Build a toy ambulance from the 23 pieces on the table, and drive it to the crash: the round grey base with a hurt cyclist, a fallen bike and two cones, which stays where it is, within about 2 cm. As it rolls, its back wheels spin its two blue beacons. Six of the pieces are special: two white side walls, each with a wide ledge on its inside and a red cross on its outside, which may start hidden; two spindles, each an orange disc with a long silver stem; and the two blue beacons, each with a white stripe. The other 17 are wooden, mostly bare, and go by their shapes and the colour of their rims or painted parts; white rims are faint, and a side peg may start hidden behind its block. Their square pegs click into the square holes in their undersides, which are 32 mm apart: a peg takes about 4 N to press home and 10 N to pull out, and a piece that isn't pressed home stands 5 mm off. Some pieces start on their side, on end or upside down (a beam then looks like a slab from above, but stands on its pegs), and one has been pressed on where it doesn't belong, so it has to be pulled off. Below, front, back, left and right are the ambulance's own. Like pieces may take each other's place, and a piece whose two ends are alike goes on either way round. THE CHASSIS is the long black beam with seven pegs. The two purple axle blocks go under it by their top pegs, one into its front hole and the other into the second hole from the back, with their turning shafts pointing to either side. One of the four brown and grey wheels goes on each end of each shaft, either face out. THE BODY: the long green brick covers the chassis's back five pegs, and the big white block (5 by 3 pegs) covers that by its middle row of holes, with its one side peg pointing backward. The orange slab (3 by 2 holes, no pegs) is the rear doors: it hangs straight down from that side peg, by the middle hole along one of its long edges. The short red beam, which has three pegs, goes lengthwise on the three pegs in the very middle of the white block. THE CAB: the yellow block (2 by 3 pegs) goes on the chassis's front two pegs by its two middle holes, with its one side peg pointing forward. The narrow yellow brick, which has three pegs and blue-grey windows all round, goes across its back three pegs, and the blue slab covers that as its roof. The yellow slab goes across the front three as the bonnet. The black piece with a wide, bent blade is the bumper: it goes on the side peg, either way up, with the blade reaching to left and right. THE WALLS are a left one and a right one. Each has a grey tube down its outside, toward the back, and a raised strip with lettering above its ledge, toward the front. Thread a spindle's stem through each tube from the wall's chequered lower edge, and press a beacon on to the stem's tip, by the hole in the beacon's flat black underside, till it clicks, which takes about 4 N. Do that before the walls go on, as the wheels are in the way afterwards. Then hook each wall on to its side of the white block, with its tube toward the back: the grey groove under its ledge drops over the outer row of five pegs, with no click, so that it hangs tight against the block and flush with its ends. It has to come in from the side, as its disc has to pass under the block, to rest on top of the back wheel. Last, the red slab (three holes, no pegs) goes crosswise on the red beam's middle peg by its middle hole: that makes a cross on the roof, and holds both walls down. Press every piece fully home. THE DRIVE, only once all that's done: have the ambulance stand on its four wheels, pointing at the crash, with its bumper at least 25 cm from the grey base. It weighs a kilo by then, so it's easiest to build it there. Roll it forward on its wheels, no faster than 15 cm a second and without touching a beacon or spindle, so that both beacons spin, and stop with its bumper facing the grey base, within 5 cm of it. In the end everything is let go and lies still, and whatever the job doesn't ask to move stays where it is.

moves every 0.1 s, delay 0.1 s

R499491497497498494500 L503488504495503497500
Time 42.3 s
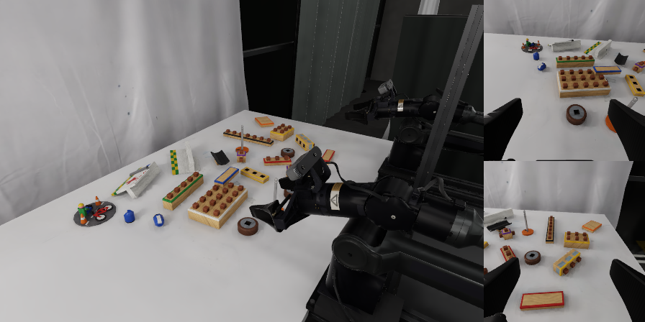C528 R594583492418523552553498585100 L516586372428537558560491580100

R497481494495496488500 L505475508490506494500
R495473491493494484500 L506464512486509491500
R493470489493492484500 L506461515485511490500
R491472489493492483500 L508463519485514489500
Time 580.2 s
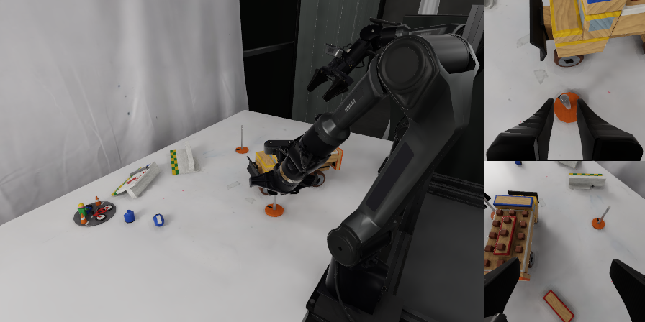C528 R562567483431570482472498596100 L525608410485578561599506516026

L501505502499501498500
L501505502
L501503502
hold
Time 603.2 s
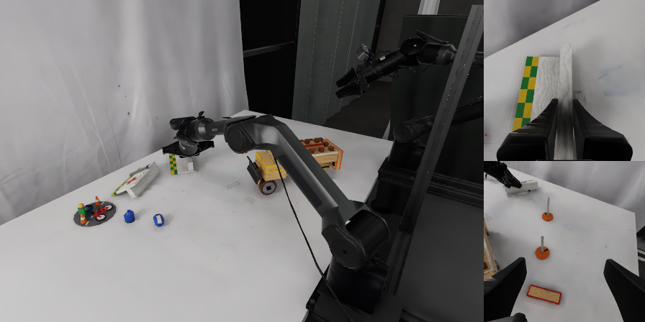C528 R581565494422555529525485596076 L456615478482567572596497527016

R501507517511500492460 L506462504503501501490
R499505517512499493471 L514452509505502500490
R498505516512499493488 L518448511506503500490
R496504515513498493500 L525449512507505499490
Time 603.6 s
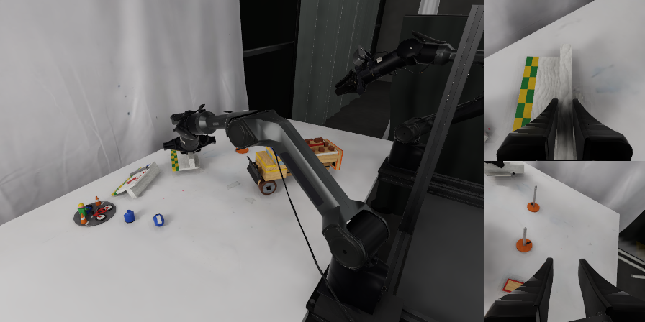C528 R582567500428557539523467592026 L459608478485569571597495525016

R495503514513497493500 L532453512506507499490
R494502514513497493500 L536455512506507498490
R495502509508498495500 L525463510506505499490
R493500508509497496500 L526462510507505499490
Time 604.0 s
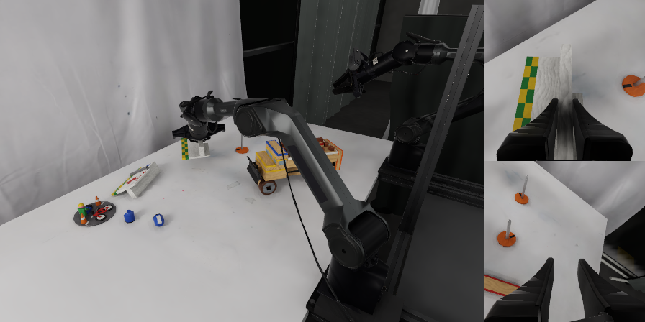C528 R581568504431556545517453586026 L470600480492568573598491518016

R492498507510496496500 L528460508507506498490
R490497508512496497500 L534456508507507497490
R492498506509497498500 L524461507507505499490
R491498506509496498500 L527461508507506499490
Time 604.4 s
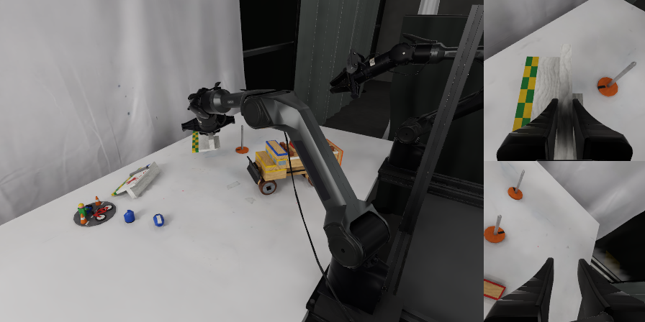C528 R579566507431553549512442581026 L478593481499567575598487512016

R489498505510495497500 L530460506507507498490
R487497504513494496500 L535458505507508497490
R490498503510495497500 L527463506507506498490
R490498502509495497500 L528462505508506499490
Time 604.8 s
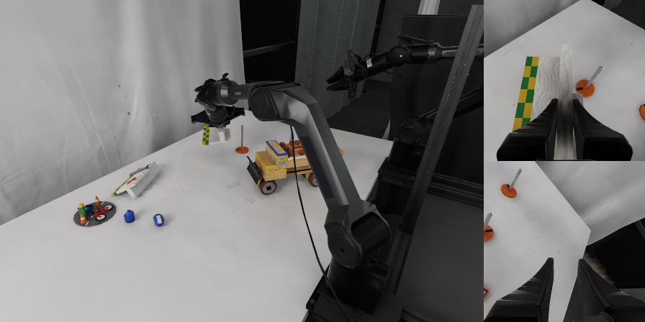C528 R577565508430550551507434575026 L486588481506565576599484505016

R488498501509494498500 L531461503508506498490
R486497501512493497500 L536458502508507498490
R489498500509494498500 L527463504507505498490
R488498499509494498500 L529462503507506498490
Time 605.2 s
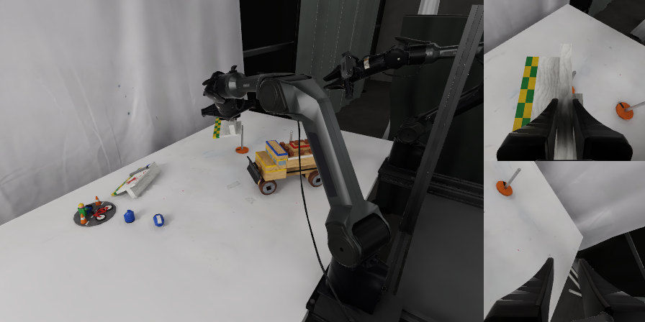C528 R574564509428545552500424565026 L497581481514562577598481498016

R486497497509493499500 L531462500507507498490
R483496496511491498500 L537459498507508497490
R487497497508493499500 L528464501507506498490
R486498495508493499500 L530463500508506498490
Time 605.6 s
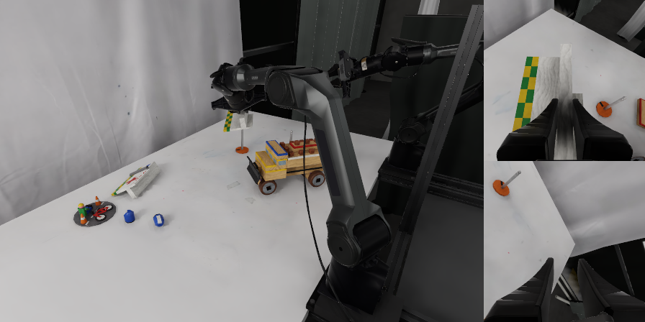C528 R570562509425541552495418558026 L507574480521560577597478490016

R485498493509491499500 L532463498508506497490
R482497491511490498500 L538460495508508497490
R486498493508492499500 L529464498507506498490
R484498490509491498500 L529464497507506498490
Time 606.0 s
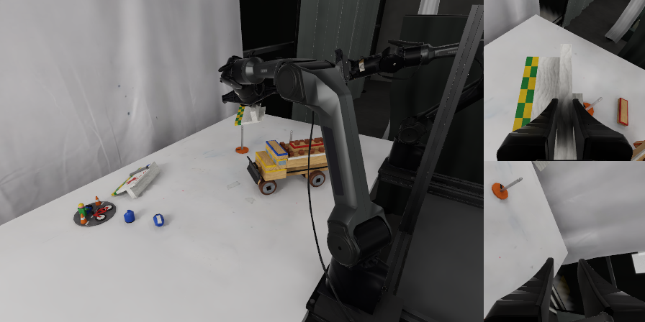C528 R566561507421537549489413548026 L516568478528557577596476483016

R481498486510488499500 L532464494508507497490
R482498486509489499500 L529466495507506497490
R480498482510487499500 L520471498507504498490
R478498478512484499500 L510477501506502499490
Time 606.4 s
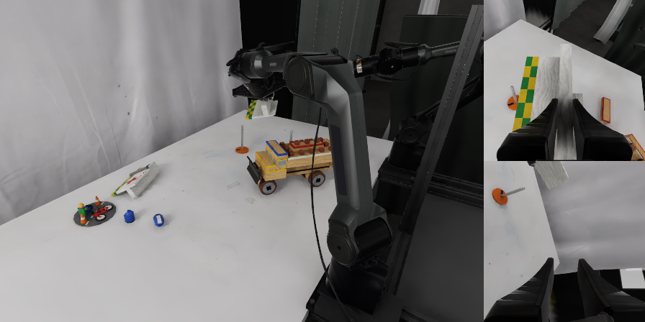C528 R562559504416532544484409537026 L524563476534555577594474477016

R476499472513481498500 L504481502505501499490
R476500469514480498500 L503482502505501499490
R477501466513479498500 L502482503505500500490
R478503464511478498500 L501482503505500500490
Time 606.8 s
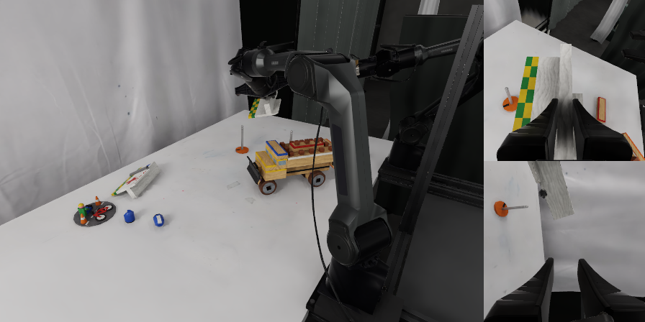C528 R554558495409528531477404518026 L524563476535554577593473477016

R480505461510478498500 L501483503505500500490
R481507458509477498500 L501486502504500500490
R484507457509478498500 L501491501
R486509456508478498500 L500496500
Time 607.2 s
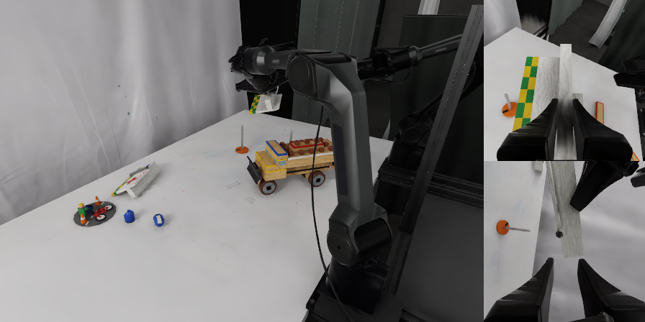C528 R548560483405527512472404500026 L525559476535551579593474475016

R489510458507479497500
R491511462507481497500
R493510467505484497500
R489508477503490498500
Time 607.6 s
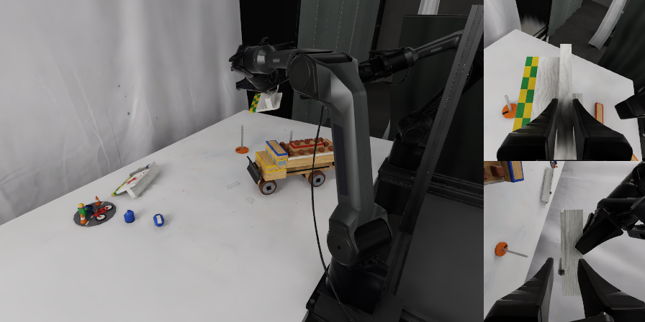C528 R545562472405530496471405487026 L525558476535551579593474475016

R487506485501494499500
R485504491501496500500
R486500494
R487499494
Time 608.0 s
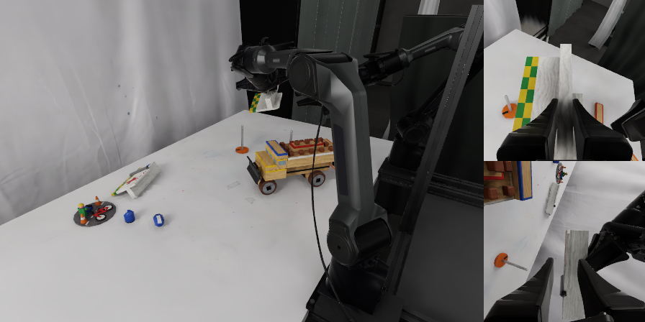C528 R542566468406532489470406481026 L525558476535551579593474475016

R488499494
R488499494
R488499495499499501500
R490498497
